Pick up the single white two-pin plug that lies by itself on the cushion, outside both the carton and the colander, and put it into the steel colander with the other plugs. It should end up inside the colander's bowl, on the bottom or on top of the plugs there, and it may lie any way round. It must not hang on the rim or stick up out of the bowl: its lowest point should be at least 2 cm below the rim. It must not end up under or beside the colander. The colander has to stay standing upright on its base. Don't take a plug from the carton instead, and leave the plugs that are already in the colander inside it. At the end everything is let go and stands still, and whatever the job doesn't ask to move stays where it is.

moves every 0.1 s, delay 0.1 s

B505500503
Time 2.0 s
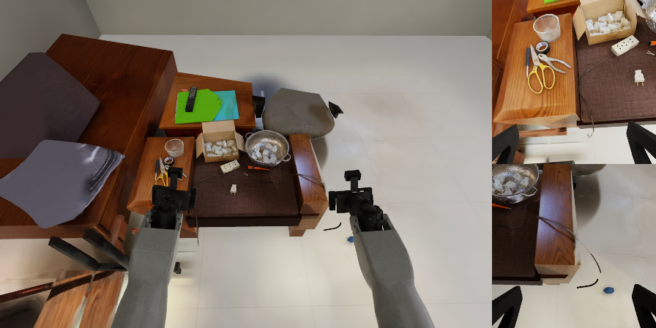C553 R589686362509563577599484501089e580652211 L442685363491562578599517498089e449652212 E500553

B510500507
B514500509
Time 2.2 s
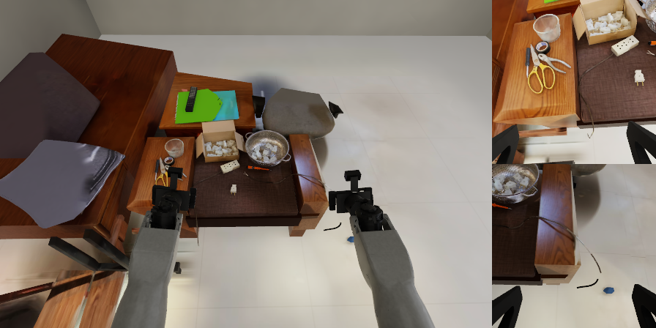C553 R589686362509563577599484501089e580652211 L442685363491562578599517498089e449652212 E500553

B518500511
B519499511
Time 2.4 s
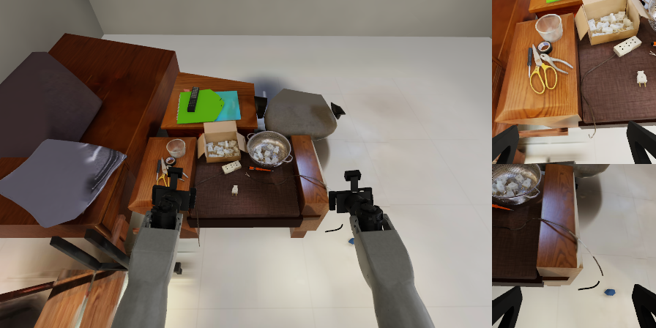C553 R589686362509563577599484501089e580652211 L442685363491562578599517498089e449652212 E500553

B520499511
B520499511
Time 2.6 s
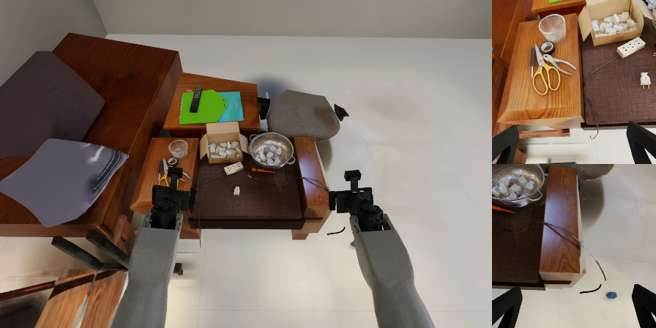C553 R589686362509563577599484501089e580652211 L442685363491562578599517498089e449652212 E500553

B520499511
B520499511
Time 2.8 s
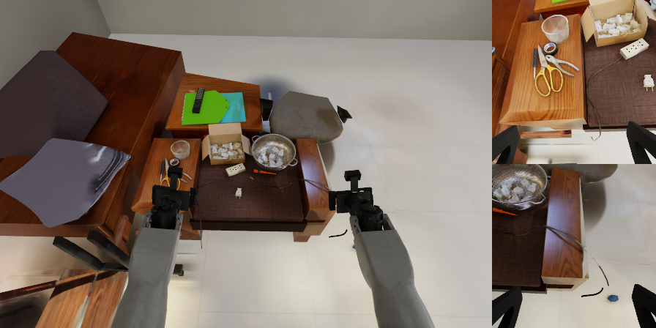C553 R589686362509563577599484501089e580652211 L442685363491562578599517498089e449652212 E500553

B519499511
B519499511
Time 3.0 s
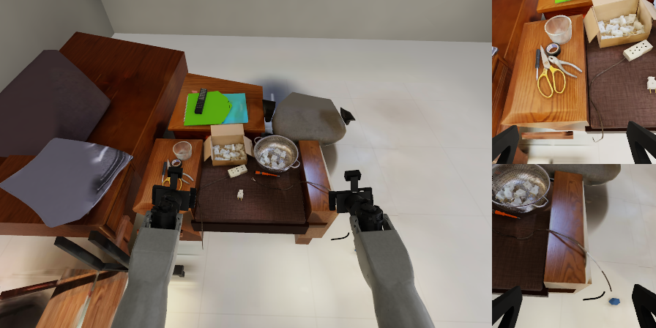C553 R589686362509563577599484501089e580652211 L442685363491562578599517498089e449652212 E500553

B519499511
B519499511
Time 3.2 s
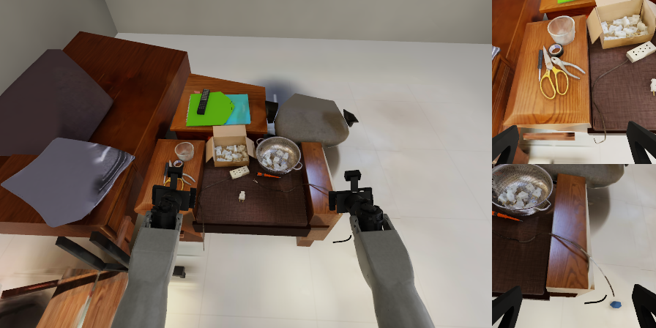C553 R589686362509563577599484501089e580652211 L442685363491562578599517498089e449652212 E500553

B520499511
B520500511
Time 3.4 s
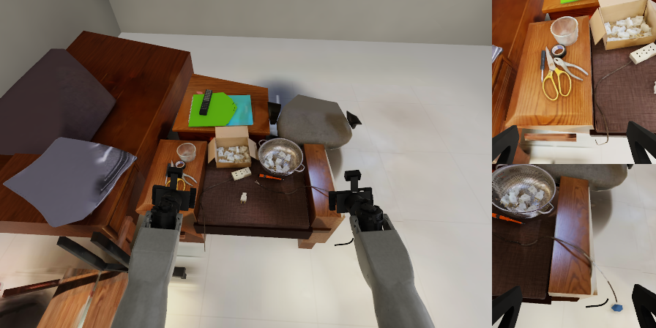C553 R589686362509563577599484501089e580652211 L442685363491562578599517498089e449652212 E500553

B520500511
B520500511
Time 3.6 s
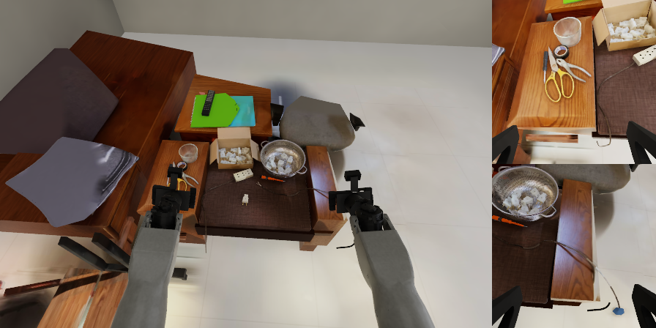C553 R589686362509563577599484501089e580652211 L442685363491562578599517498089e449652212 E500553

B520500511
B520500511
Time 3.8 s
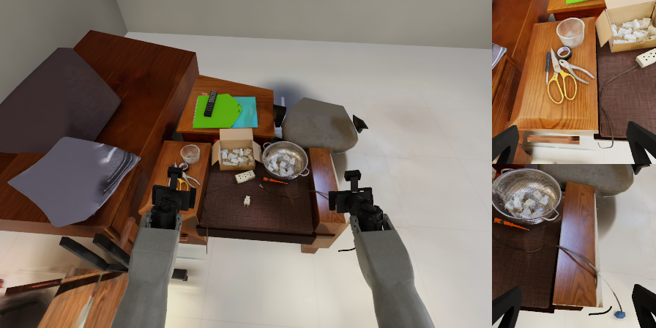C553 R589686362509563577599484501089e580652211 L442685363491562578599517498089e449652212 E500553

B520501511
B519501511
